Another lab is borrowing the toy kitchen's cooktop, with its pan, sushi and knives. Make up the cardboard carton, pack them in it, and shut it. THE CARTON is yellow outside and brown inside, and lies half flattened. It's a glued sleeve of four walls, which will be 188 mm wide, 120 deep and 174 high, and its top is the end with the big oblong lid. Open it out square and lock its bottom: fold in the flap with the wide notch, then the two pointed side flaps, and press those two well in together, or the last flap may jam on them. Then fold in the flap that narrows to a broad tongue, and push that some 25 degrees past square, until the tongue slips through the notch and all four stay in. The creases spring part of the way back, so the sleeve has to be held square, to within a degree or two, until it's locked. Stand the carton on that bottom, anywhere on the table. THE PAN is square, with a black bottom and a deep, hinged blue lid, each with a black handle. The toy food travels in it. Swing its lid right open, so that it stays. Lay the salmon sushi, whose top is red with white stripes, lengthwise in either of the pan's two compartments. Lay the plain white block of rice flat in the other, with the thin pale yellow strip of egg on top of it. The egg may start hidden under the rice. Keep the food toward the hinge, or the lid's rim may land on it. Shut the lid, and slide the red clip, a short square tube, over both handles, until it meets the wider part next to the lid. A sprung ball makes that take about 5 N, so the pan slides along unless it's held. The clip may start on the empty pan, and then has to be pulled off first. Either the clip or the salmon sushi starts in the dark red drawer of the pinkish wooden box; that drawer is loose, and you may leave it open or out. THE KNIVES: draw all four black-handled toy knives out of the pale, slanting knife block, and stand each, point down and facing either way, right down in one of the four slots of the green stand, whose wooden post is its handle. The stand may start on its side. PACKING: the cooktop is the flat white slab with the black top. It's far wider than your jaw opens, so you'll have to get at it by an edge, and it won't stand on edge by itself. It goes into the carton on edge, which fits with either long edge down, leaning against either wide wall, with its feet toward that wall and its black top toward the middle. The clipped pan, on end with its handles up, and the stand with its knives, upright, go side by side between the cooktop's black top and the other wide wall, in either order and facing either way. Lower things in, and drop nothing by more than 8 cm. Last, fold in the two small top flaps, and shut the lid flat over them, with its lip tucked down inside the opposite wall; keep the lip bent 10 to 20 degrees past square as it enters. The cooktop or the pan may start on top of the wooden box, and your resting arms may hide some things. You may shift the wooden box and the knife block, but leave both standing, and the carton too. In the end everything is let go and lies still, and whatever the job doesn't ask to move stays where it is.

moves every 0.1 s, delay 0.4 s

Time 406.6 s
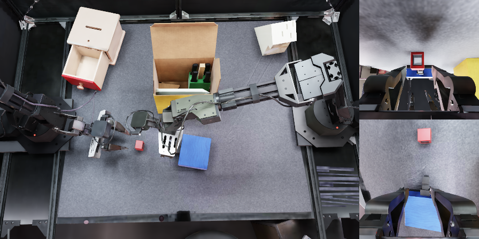C573 R487729297479596482485479403036 L456740303579561488515499599043

R534507475493504518500
R537509476495505518500
R540511484498507517500
R543513492500509516500
R544514501504510515505
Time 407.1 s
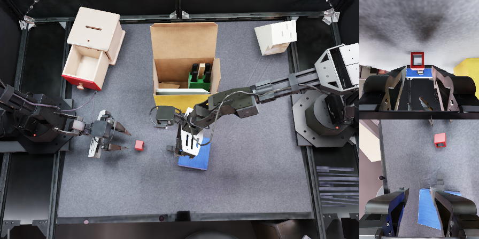C573 R495722290451582469491459409036 L456740303579561488515499599043

R544516508507511515505
R542523510512509512500
R540529511516508510500
R530539510519507505500
R521544508521507502500
